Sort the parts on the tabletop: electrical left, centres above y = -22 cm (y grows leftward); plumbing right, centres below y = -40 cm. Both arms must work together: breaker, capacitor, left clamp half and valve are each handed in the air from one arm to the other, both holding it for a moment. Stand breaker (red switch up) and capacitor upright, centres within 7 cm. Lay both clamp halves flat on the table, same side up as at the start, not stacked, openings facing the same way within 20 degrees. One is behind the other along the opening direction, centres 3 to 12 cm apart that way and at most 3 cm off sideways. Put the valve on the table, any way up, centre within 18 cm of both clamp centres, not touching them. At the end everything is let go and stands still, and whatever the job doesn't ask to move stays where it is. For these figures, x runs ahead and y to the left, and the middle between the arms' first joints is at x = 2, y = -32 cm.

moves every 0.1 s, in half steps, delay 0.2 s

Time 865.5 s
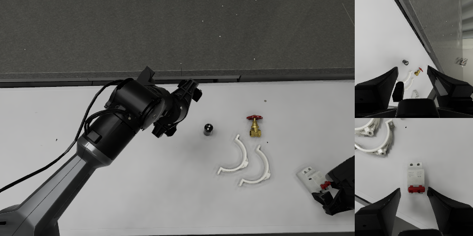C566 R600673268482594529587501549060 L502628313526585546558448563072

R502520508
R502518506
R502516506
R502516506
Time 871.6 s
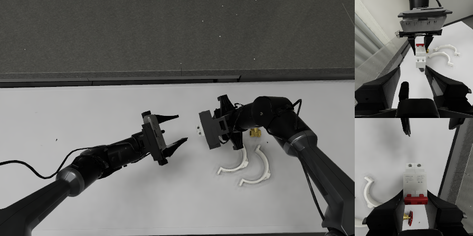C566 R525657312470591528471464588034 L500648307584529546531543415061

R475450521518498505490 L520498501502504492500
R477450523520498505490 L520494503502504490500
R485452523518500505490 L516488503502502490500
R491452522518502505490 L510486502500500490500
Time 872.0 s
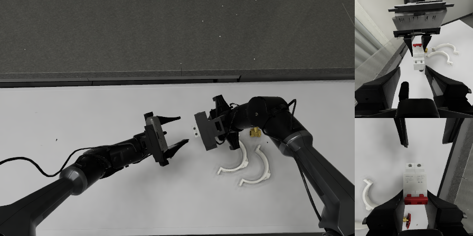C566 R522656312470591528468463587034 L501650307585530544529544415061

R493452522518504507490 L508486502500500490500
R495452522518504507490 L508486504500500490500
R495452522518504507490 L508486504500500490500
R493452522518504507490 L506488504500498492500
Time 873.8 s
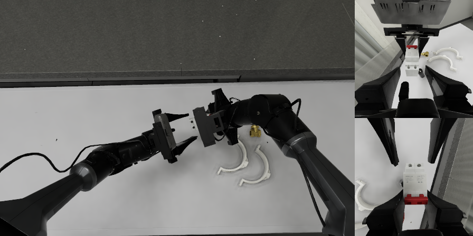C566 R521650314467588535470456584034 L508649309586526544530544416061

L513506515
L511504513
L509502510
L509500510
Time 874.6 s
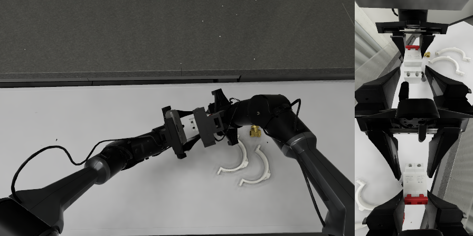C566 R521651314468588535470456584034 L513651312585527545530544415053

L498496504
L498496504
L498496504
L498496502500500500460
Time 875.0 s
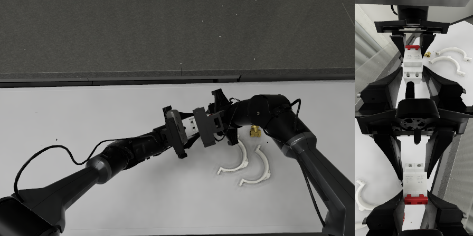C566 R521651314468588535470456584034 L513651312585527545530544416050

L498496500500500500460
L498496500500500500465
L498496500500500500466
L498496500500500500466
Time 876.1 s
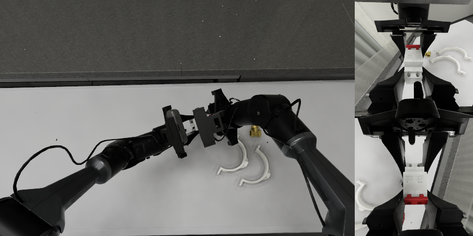C566 R521651314467588534470456584034 L513651312585528545530545416034

R502500502500500500517
L504492500
L504492498
L504492498
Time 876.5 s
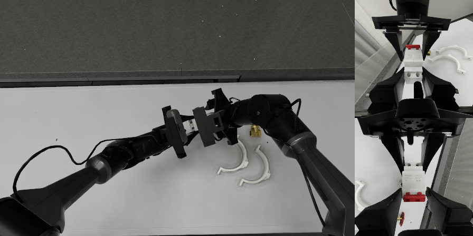C566 R521650315467588535470455584052 L512652312584529545530544416034

L504492500
L502494500
L502494500
R504488492 L484492493
R509476486 L469490486
R515464481 L446494489496494500490
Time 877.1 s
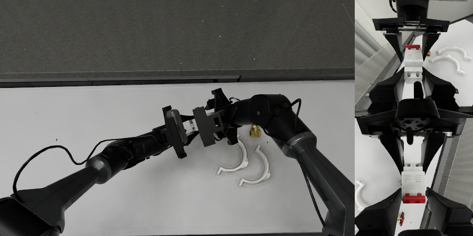C566 R521649314467588535470455584052 L512651312585528545530544415034

R521458477 L428500500492488500490
R527470479490506501500 L421508514486482497490
R531484480484512505500 L423516522482480497490
R531504486478516509500 L424520528480478497490
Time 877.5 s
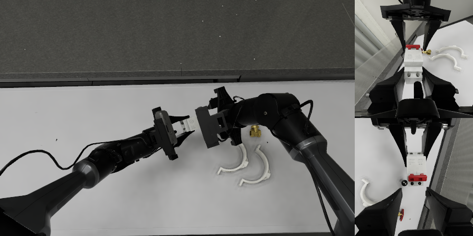C566 R522643312466587535469454584052 L503650312582528549535542416034

R527514489475518513500 L426524528480476497490
R518520493475518515500 L426526530478474497490
R514528495475518517500 L424530530478474497490
R512536497473518517500 L422534532476472495490
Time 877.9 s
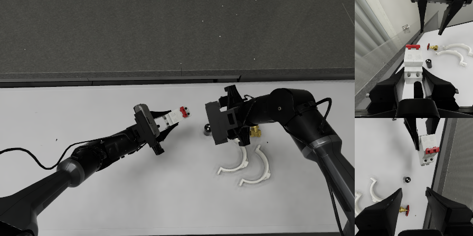C566 R527643311464588530480461590052 L490652318576531557548532419034

R510540497471518517500 L420536532478472495490
R510544495469518518500 L420540530476472495490
R508542492471518519500 L421544528476472495490
R506540494471518521500 L421550528474470495490
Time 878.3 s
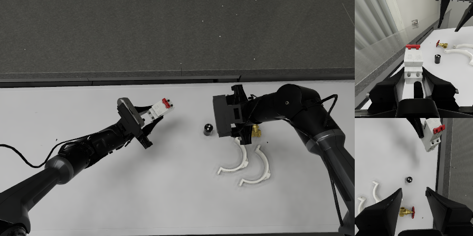C566 R529646312461588526490468594052 L480653323569533564559525423034

R506542492471518521500 L421556526474470495490
R504544492469518520500 L419558524474470493490
R504546492469520520500 L419558524474470491490
R500546492469518520500 L419560520474470491490
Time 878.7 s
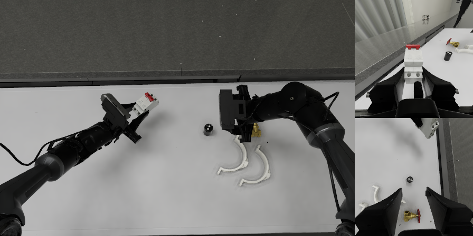C566 R531650314455587523502476597052 L468657327561536570570516431034

R499544490471518521500 L425562518476472491490
R497536488475512517500 L445550511480478493490
R495534488477510517500 L456550508484482495490
R493534490479510515500 L466550506486486495490
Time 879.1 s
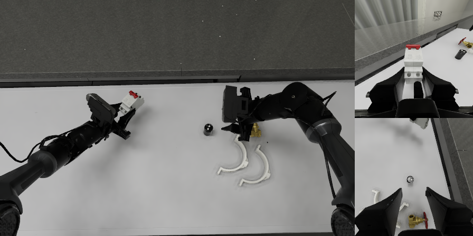C566 R531656316450585519513486598052 L456663331552540575580506441034

R491532488479510515500 L468552504488488495490
R491530488481508513500 L472548503488490497490
R493522488483506511500 L480534501492492498490
R491522488486504509500 L488532499494496500490
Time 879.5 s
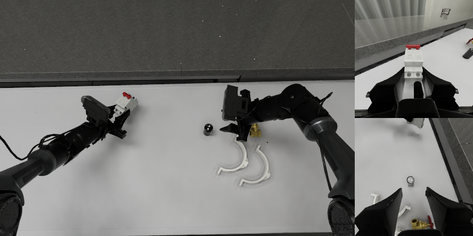C566 R531659316448584517518491598052 L452668332549543576584501446034

R489522485488504509500 L492532498
R487522485488504509500 L494534498
R485522485488502509500 L494536498
R483524483488500507500 L494536498
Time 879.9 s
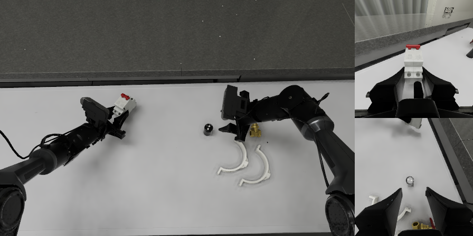C566 R531661317447583518520492598052 L452671332548543576584501446034

R483522483488500507500 L496532496
R485516481488500507500 L496524496
R487512479488498507500 L496518496
R487510479488498507500 L496518494
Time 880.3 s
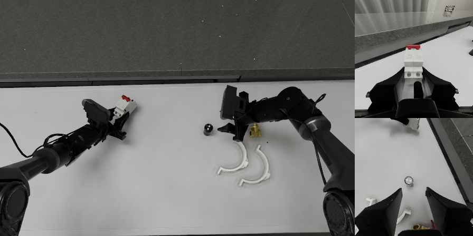C566 R530663318447583518522493597052 L451673332548543576584501446034

R489510479490498507500 L498518494
R487508479490498507500 L496518494
R489506479490498505500 L496514494
R493504484492496504500 L498510496
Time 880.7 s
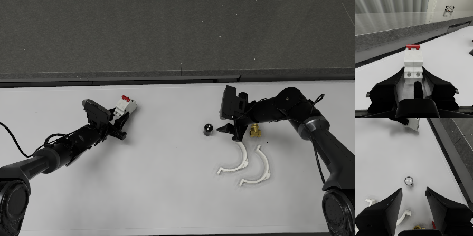C566 R530664317446582516523495597052 L451674332548544576584501446034

R495502488496498502500 L500506498
R498500492
R498500498
hold
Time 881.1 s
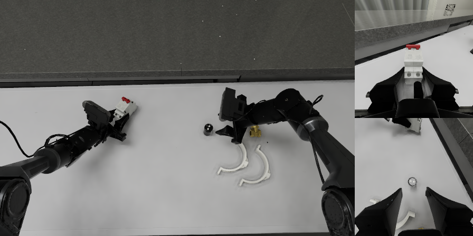C566 R529665315445582513522499598052 L451675332548545576585500447034

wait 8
R492510502 L500506500500500498490
R484522503500498502500 L498512500
R478532505 L498514500502498498490
R480538505 L496514500
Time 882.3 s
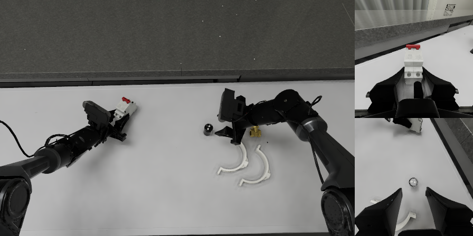C566 R527665315444582514521498598052 L451676331548544576584500446034

R482538503 L496510500
R486532503 L498504500
R490528501 L500502500
R492526502
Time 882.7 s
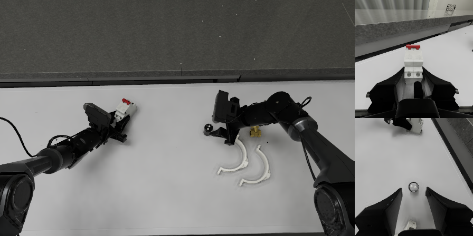C566 R524669316443581513521498598052 L451678332547543577585500447034

R492524502
R492524500 L500502500500500500520
R492524500 L500502498498500500520
R496520500498500498487 L500502500498500500517
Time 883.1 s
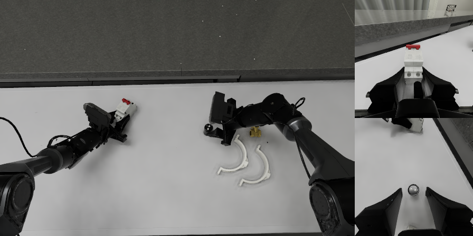C566 R522671317443581514521498598052 L451678332548543577585500447036

R500516498498500498487 L498506498
R502514498498500500493 L498506498
R502512498 L498506498
R502512498 L498506498
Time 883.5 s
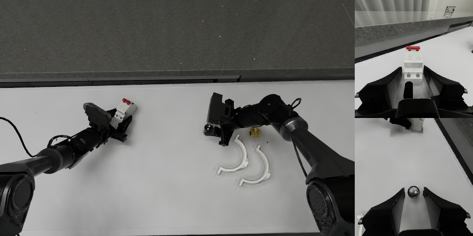C566 R521672317443581514521498598040 L451677332548542577585499447053

R502512496 L498504498
R502510496500500498460
R502506498500500498460
R500502500500500500474
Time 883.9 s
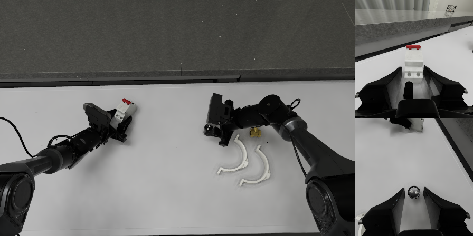C566 R522673316443581513521499598027 L451678332547543577585499448053

R502502500500500500474
R502502500500500498474
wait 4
R502484500 L493486490
R502468500 L487472479
R496452496502498498490 L484456463502502500500
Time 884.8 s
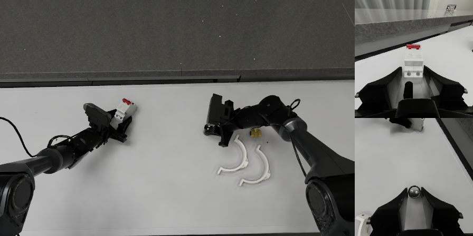C566 R522673316443581513521499598027 L451678331548544576585499447053

R488438493504494500490 L486450451502504502500
R475430489510490500490 L505452442506512504500
R465430484512488501490 L523456439510518504500
R459436482514484499490 L539462438512524507500
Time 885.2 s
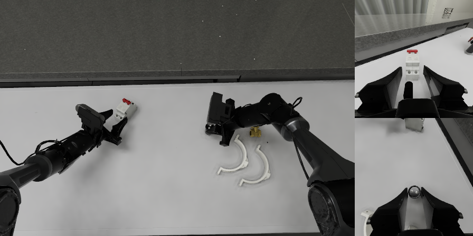C566 R521669316445583513520497598027 L449669325549542576584502445053

R455442480516484499490 L549464440516526507500
R453448480516482499490 L557466443518530507495
R453450480518484501490 L561470441520530505495
R453454480520482499490 L565472439520532505495
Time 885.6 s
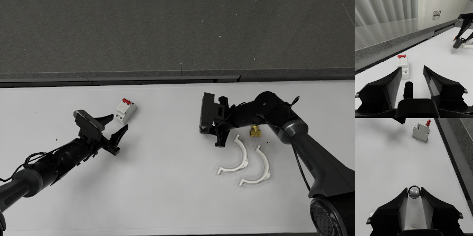C566 R515662312446583514511490599027 L454661317557538573576509436051

R453456480522482499490 L565476439520532503500
R453460480522484499490 L565478439520532503500
R455460480524484499490 L565478439520530503500
R455460482524484501490 L567480439520530503500
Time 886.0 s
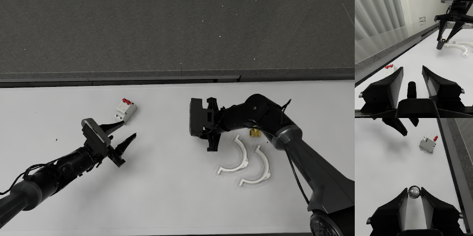C566 R506657307445582515499481598027 L465655307569531565562521424046

R459460484522484501490 L565482445520528501500
R470468491518490501490 L546490460514520501500
R476470493516492501490 L542496470510516499500
R478472495516494501490 L541498476508514498500
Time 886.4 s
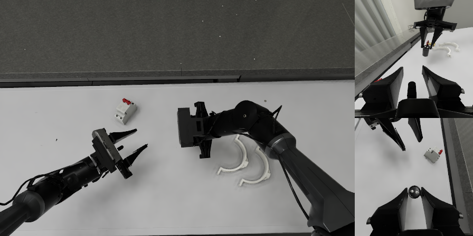C566 R500653303444581516490474596027 L473651300577526558551530419046

R480470495516494501490 L541500478508514498500
R482472497516496503490 L535500484506510498500
R486476501512496503490 L522502491504506496500
R488476503512498503490 L518504499
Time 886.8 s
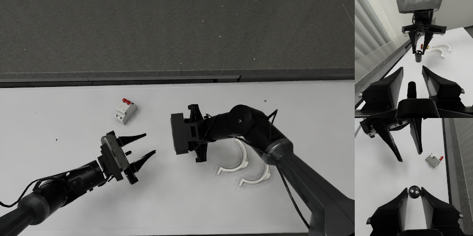C566 R497652301443580517486469594027 L480650296582524552543535417046

R488474503512498503490 L518506503
R486472503512498503490 L520510507
R486472501512498503490 L519512511
R486472501512498503490 L519514513
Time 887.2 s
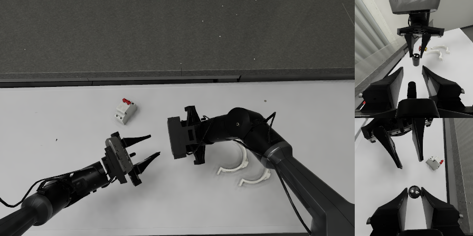C566 R496650299443580518483467593027 L483649295583522551542536417046

R490474503512498503490 L515516515498498498500
R492478508512500503490 L509518512
R496482510510500502490 L503516510
R497482512508502502490 L504514508
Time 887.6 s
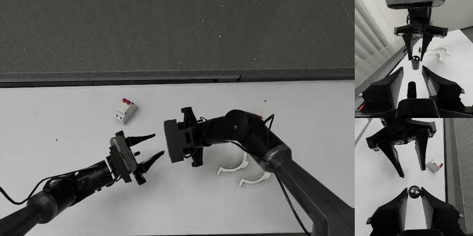C566 R494649298442580518481466592027 L484649296583521551542537417046

R497482512508502502490 L504514506
R497482512508502502490 L504514506
R498484510506502502490 L502510504
R498488508 L502504502
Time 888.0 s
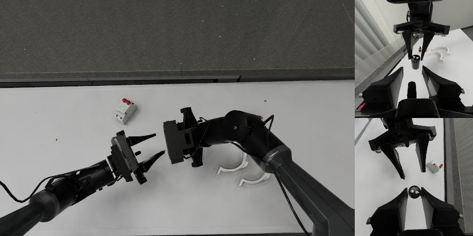C566 R494648298442579519481464591027 L485651297583522552543536417046

R498490506
R498492506
R500496504
hold
